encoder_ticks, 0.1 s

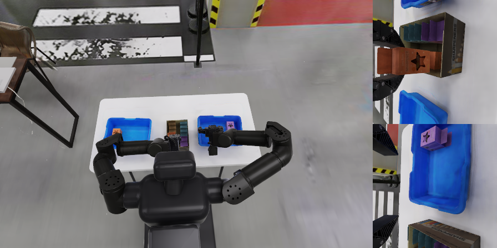R joints -111 -62 136 -130 60 3 58, 456 -227 199, 62 -4 -78, 0 100 -5, 104. L joints -61 29 -87 -122 -69 2 -98, 405 17 191, 59 9 -81, -11 99 4, 50. Camera -140 -38 1397, 46 -3 -89, -5 -100 1
787,1342,3599,566,2731,2078,2703,104,1352,2383,1058,661,1262,2068,932,50

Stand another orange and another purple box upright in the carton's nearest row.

791,1309,3598,563,2761,2071,2678,104,1335,2363,1050,678,1295,2044,927,45
